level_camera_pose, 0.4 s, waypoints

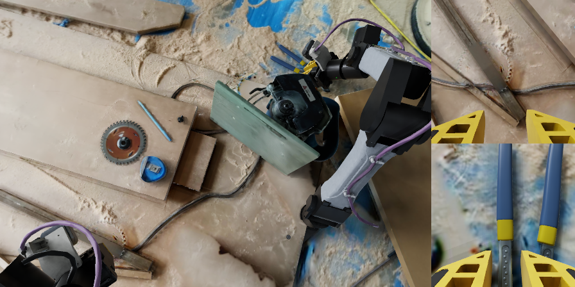R 279 771 444, -56 75 35, 52 -2 86, 18. L -241 564 -71, -23 91 34, 83 0 56, 28. Camera 769, 0 96 27, 100 0 0
R570693361444575535552498586018 L440641232477591534583500556028

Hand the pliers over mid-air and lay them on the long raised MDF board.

R570695360445577533552500585007 L440641232477591534583500555028
